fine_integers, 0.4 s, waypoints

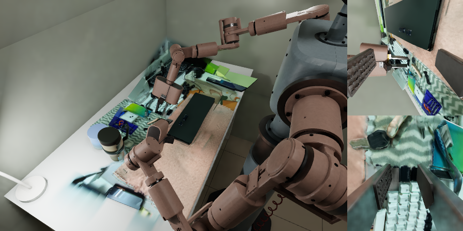R 589 -75 23, 21 25 -95, 98 -1 21, 35. L 447 111 117, 10 -87 -47, 3 48 -88, 82. Camera 137 677 822, 32 -65 -69, -90 -44 0
58855,-7543,2285,-21506,-21952,-5141,3451,44710,11093,11699,-451,26100,-15535,8197

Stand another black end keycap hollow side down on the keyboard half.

58915,-7523,2028,-21628,-21838,-5046,2674,44686,11092,11691,-454,26097,-15545,8166
